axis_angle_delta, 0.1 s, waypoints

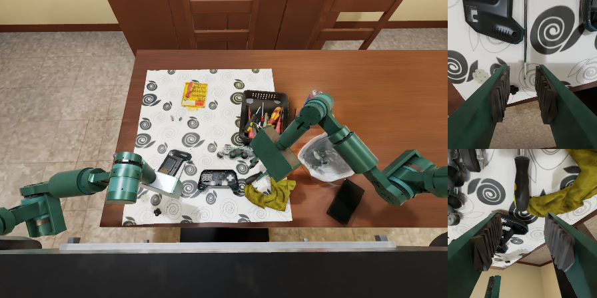R 287 -110 89, -20 34 -92, -86 -51 0, 43. L 224 199 90, 1 0 -100, -31 -95 0, 26. Base. Head 0 66. Camera 64 3 800, 40 0 -92, -1 -100 0

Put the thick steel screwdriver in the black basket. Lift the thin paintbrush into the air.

right rotation: 0.26 0.85 0.47 0.6; gripper: 4.3
left position: 0.0 0.0 0.0; gripper: 2.6
base: 0.0 0.0 0.0
